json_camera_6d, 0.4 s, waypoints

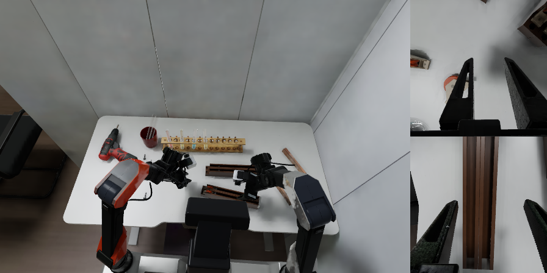R 148 226 995, -51 39 77, 20 -81 55, 64. L -76 182 1046, 50 24 83, 47 73 -50, 29. Camera 1042, 1 -56 -83
{"right": {"position": [0.148, 0.226, 0.995], "rotation": [-0.838, -0.431, -0.335, 0.200, -0.814, 0.546], "gripper": 0.064}, "left": {"position": [-0.076, 0.182, 1.046], "rotation": [0.728, -0.636, -0.255, 0.466, 0.733, -0.496], "gripper": 0.029}}

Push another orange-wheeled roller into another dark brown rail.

{"right": {"position": [0.161, 0.167, 1.017], "rotation": [-0.858, -0.366, -0.359, 0.116, -0.821, 0.559], "gripper": 0.065}, "left": {"position": [-0.094, 0.154, 1.058], "rotation": [0.496, -0.862, -0.101, 0.804, 0.500, -0.322], "gripper": 0.030}}
